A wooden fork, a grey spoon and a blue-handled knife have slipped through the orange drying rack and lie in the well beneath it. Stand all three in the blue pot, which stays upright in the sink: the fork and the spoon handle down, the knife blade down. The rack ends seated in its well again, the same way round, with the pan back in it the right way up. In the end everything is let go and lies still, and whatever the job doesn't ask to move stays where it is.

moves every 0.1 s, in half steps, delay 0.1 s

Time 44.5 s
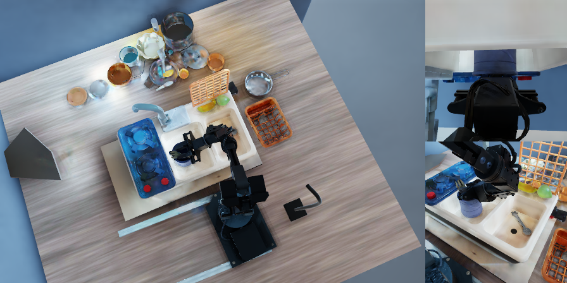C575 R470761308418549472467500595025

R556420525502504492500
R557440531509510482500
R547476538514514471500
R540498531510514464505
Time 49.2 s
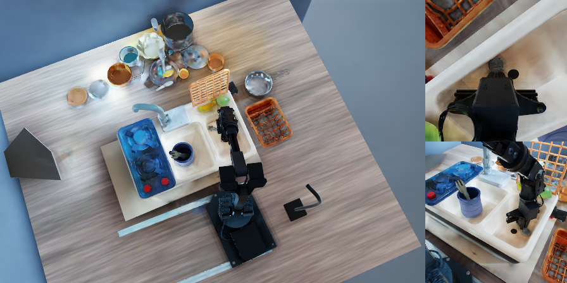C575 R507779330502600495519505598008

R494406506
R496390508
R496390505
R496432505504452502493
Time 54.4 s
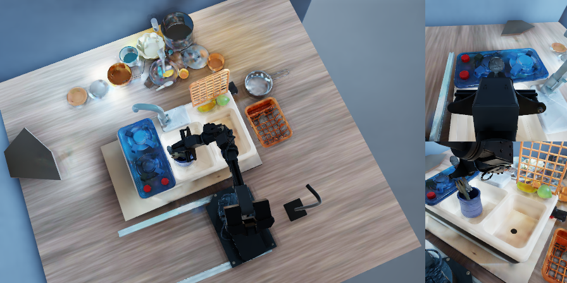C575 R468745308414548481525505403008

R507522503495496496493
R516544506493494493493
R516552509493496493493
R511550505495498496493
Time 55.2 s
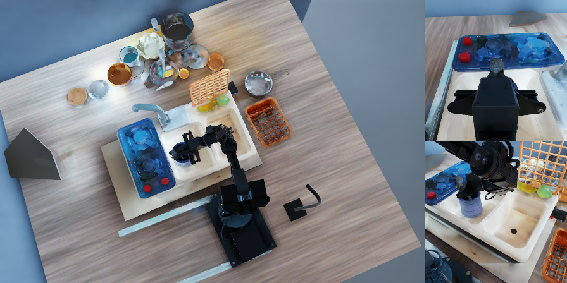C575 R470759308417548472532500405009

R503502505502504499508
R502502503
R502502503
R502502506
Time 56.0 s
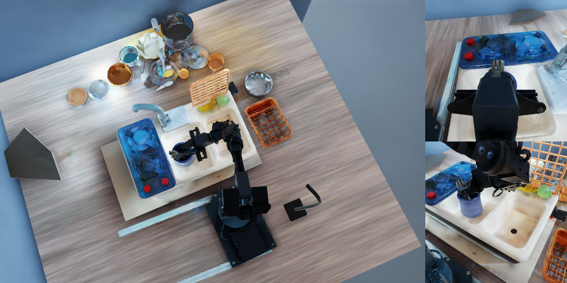C575 R478751311420554474531500405017

R542488523507498478500
R539498527507498478509
R553508532510496469509
R560504539513498465505
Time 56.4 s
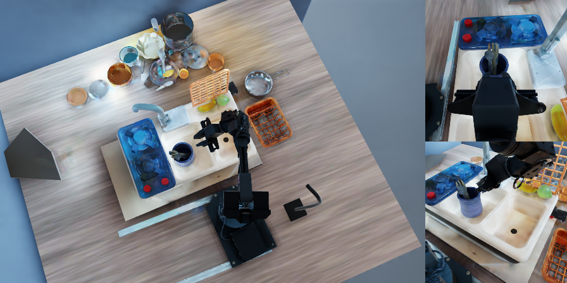C575 R488750317432570477533502406025

R560502539511498466500
R559500542513496465500
R561502544513498465500
R561502541514498467500
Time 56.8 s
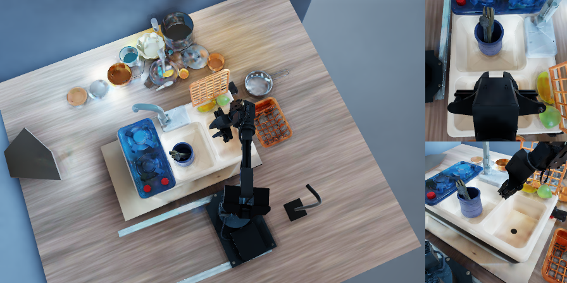C575 R500751325453586483537502407025

R561500541514498467500
R562500543515496466500
R562502543517496464500
R562504543518498469500
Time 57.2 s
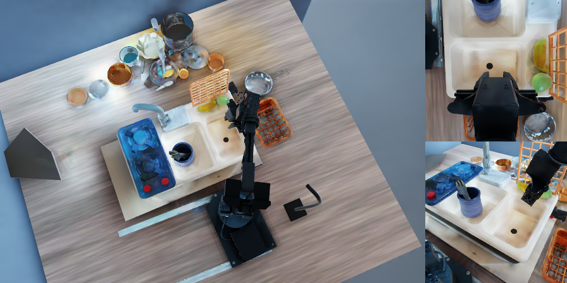C575 R512752333476597491539501408025

R563508544517496472500
R547506534510498479500
R546512532507498486500
R554520538507498486500
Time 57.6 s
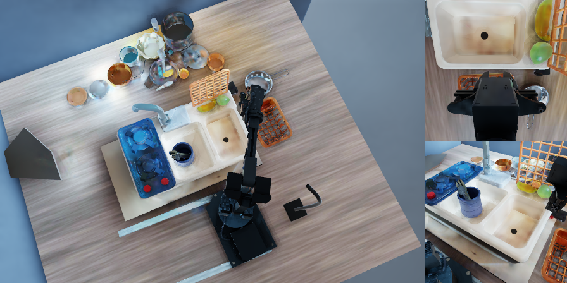C575 R522754340490600500542504409025

R561524541507500486500
R551536536504500492500
R543550531
R538554528
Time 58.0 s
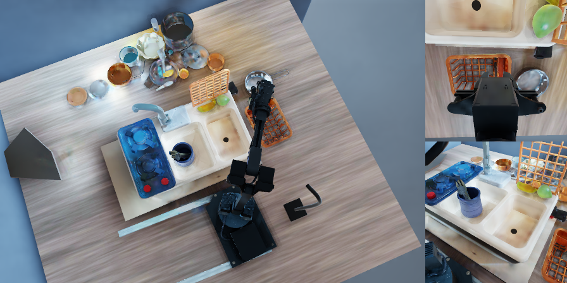C575 R533761347496600503542505409025

R523530516
R511528505
R504534502
R503538498
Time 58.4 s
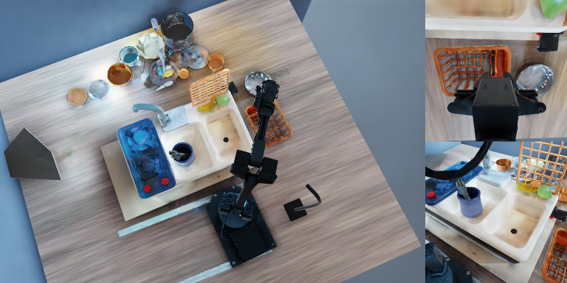C575 R536767351496600506542507409025

R504534495
R502526496
R503520498
R503518498
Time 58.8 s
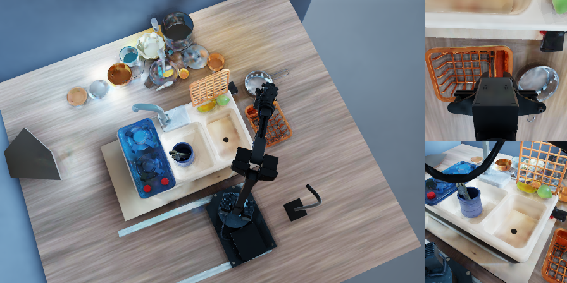C575 R536772350496600505542507409025

R502520496
R502518496
R502518496
R503514498
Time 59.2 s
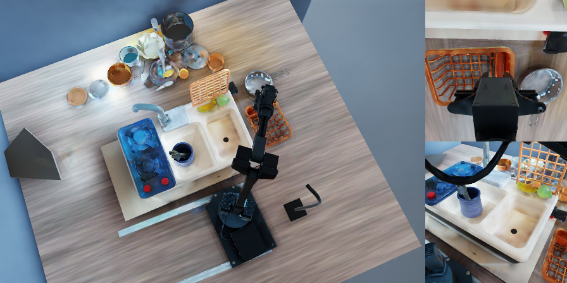C575 R536775350496600506542507409025

R502508499
R502504499
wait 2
R506512498498496497500
R508522494496494498500
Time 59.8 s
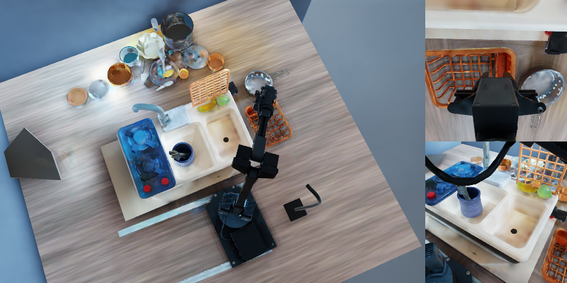C575 R536776350497600505543506410025

R506532494
R503538498
R501534497
R501530497
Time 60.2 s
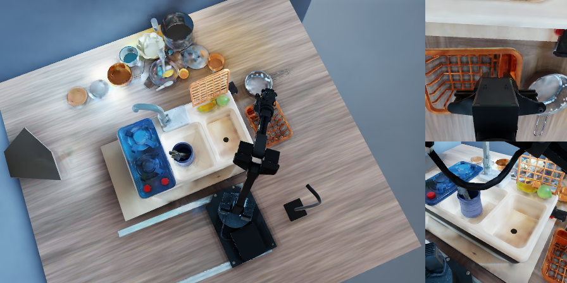C575 R537783349497600504544505410025

R499516498500500500475
R500506500500500500474
R502500499500500500487
R502500499500500500487
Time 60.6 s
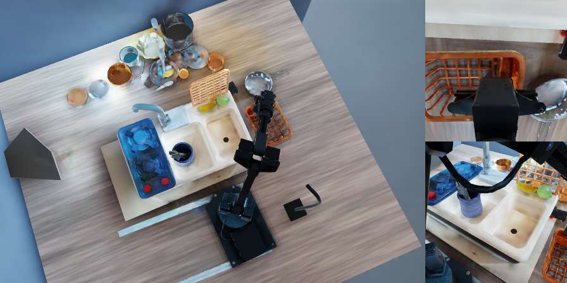C575 R537785349497600504544505410013

R500500500500500500488
R502484506
R503466512
R498430511
R491400508
R492380510
R496382508
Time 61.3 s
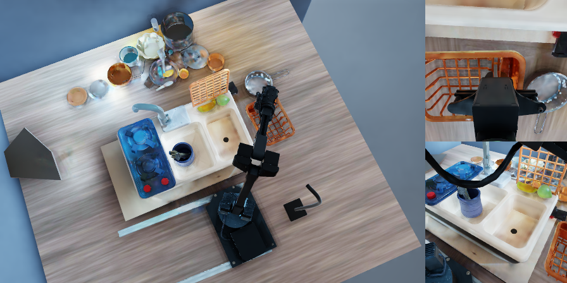C575 R537771348496600500544502410013

R489386502
R484386498
R459424486
R438462476
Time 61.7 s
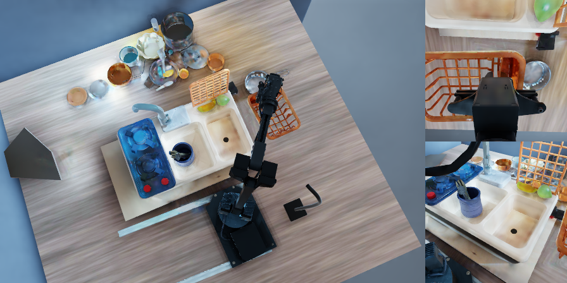C575 R535751348497600502543503410013

R435480471502502499490
R434488470
R434490470
R434492470500500500490
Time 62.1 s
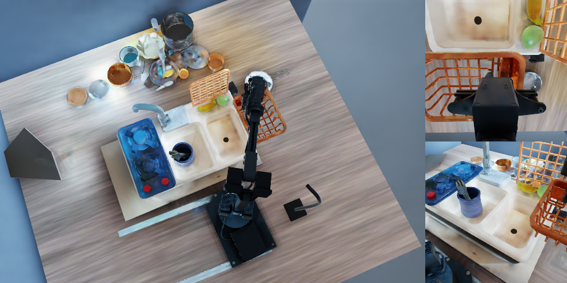C575 R521749342497600502542503409013

R435494471502502499490
R435494471
R439494474
R461492485
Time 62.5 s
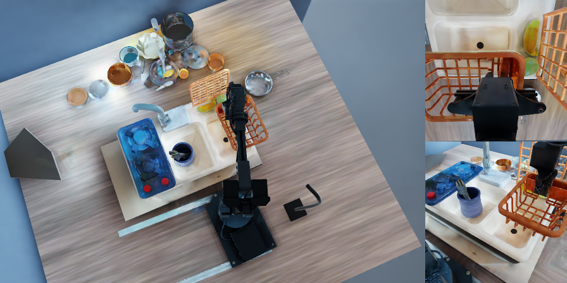C575 R508749337497600501541502409013

R477510491503502501490
R484522494
R484524491
R486516493
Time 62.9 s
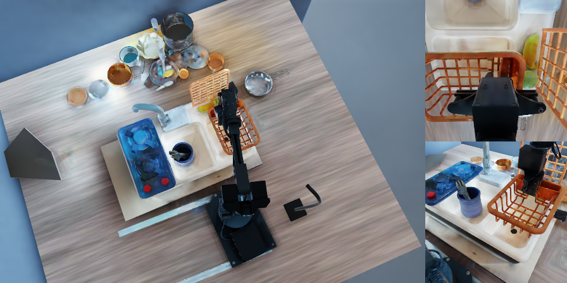C575 R505753335497600502540503408013

R487514494
R489512498
R491510497
R491510497
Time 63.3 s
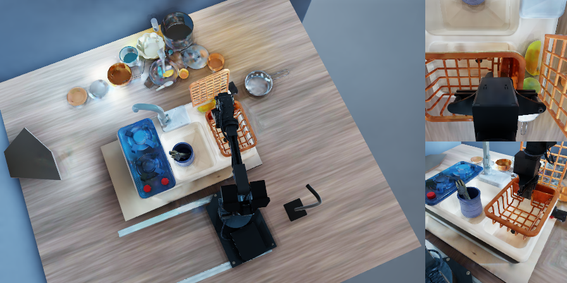C575 R503756335497600503540504408013

R491510497
R491508497
R493504497
hold
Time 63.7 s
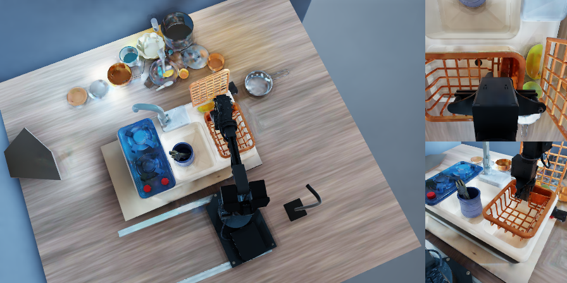C575 R502757334497600503540504409013

hold
hold
hold
hold
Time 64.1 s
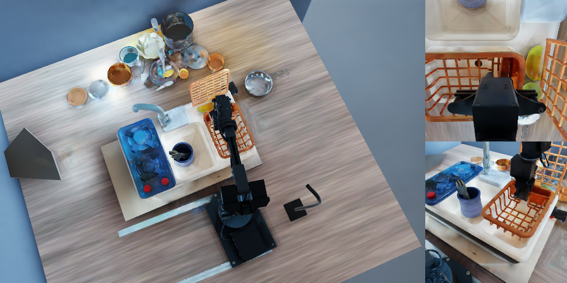C575 R502757334497600503540504408013

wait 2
R499506498
R498512497
R498514497
R498514497
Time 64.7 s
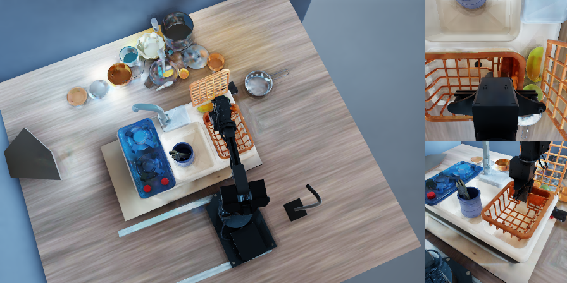C575 R502759334497600504540505408013

R499514498
R500512500
R500512500
R502514499
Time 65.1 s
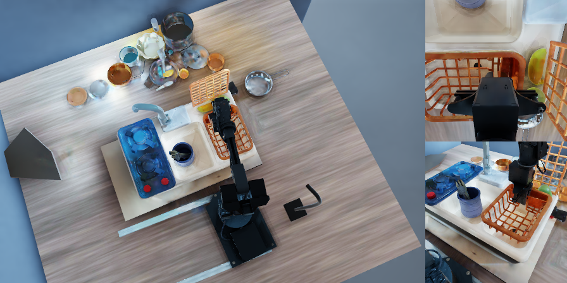C575 R501761334497600504540505408013

R502514499
R503514498
R504514499
R506512501
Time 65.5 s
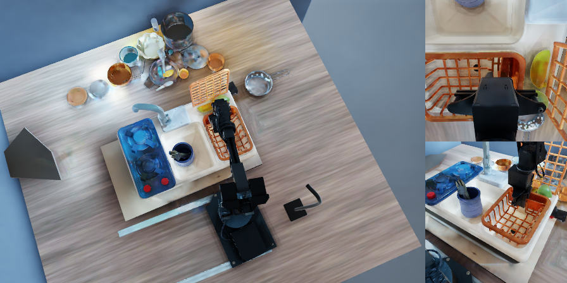C575 R501764333497600504540505408013

R506512501
R504514499
R504514499
R504514499
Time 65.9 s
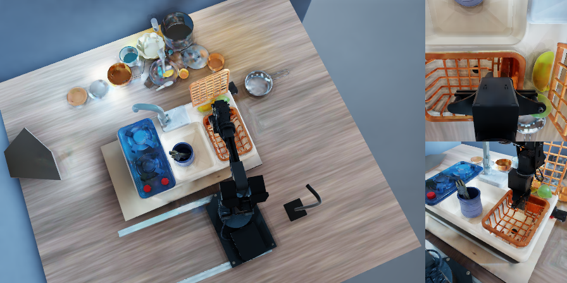C575 R501766333497600504540505408013

R502516499
R502512499
R503506501
R503504501
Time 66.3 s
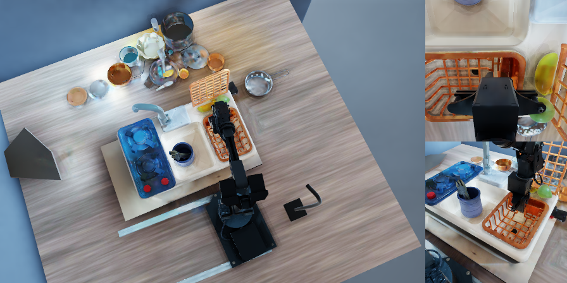C575 R501768334497600504540505409013

R502504499
R502506499
R502504499
R502504499
hold
R500502500500498500514
R499502498500498500514
R502502499497498499511
hold
R498496501
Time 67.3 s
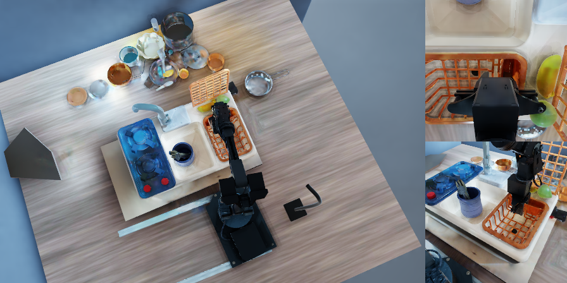C575 R501769333497600504541505409025

R500496500
R501496502
R499448506
R498400508
R522412526506500501500
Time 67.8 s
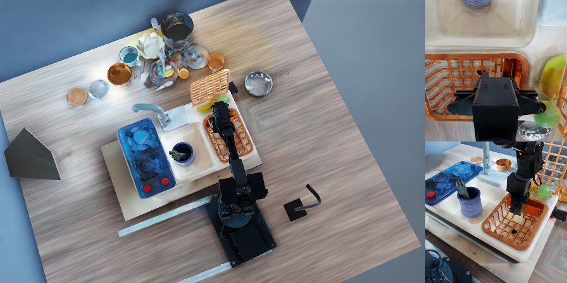C575 R502762333498600498541499409025

R547442534508500502500
R554464531
R557482534
R561498536
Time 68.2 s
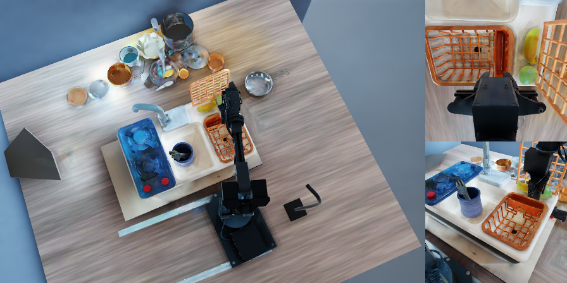C575 R511752339497600504543505410025

R565504536
R559510542
R554518548
R551524548500504500500
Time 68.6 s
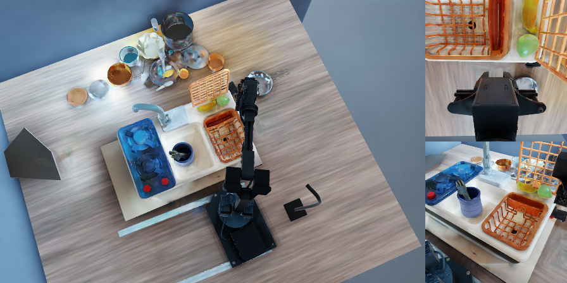C575 R523754348498600503542504410025

R532516529
R528520532
R535528544504500502500
R542538551
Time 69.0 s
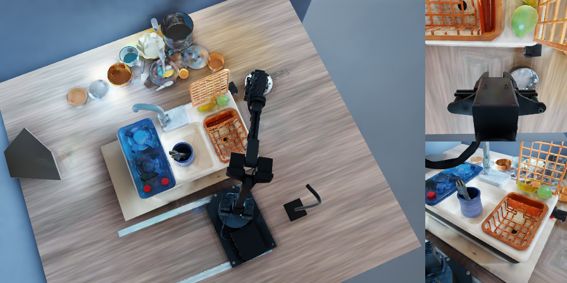C575 R530758355498600503542504409025

R527526533
R521530532503504501500
R525538541
R530546545504502502500
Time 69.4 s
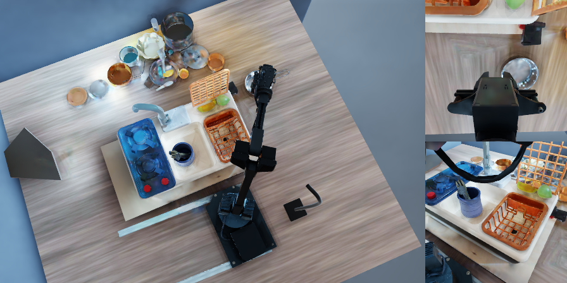C575 R535765362498600504541504409025

R522534529
R509532513
R504534507
R502536503
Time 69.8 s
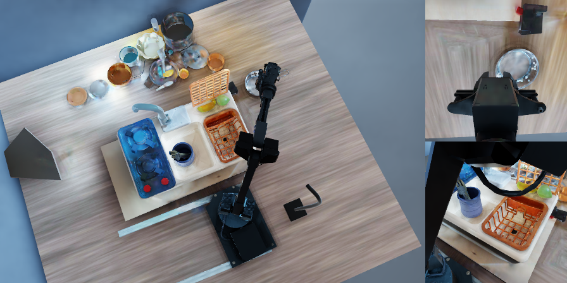C575 R538771366498600506541506409025

R502530503
R504528502
R503524501
R500520500
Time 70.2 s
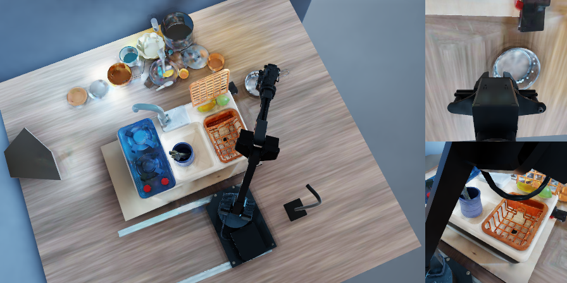C575 R539776368498600507541507409025

R500518500
R500518500
R500518500
R500514500
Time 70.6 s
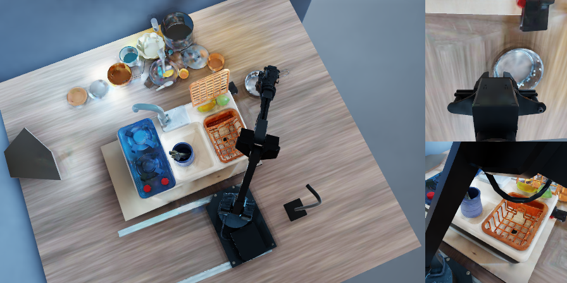C575 R539778368498600507541507409025

R500510500
R500504500
R500504500
hold
hold
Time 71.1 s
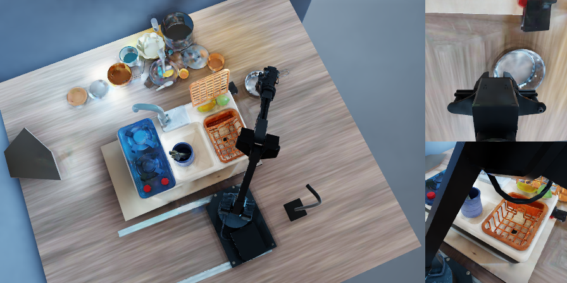C575 R539780368498600507541507409025

hold
hold
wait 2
R501512502503502501500
R503526501502502503500
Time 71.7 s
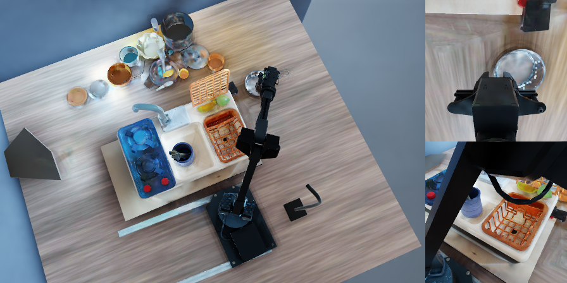C575 R539780368498600509540509409025

R501532497
R502530499
R500514500500500500474
R499504498500500500474
